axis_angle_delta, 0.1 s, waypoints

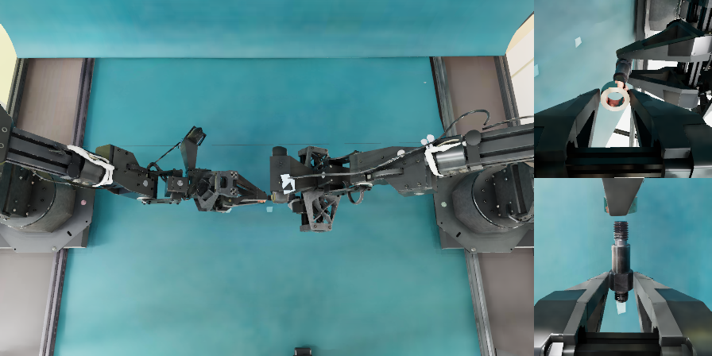R 0 -56 96, 0 44 -90, 100 0 0, 19. L 1 18 104, 1 -94 -35, 1 -35 94, 24. Camera -161 5 808, 27 -1 -96, 0 -100 1

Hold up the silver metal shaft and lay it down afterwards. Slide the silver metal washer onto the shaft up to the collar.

right position: 0.0 0.1 0.1; rotation: 0.85 -0.12 0.51 0.3; gripper: 0.0
left position: 0.0 -0.6 -0.2; rotation: 0.72 -0.23 -0.65 0.7; gripper: 0.1
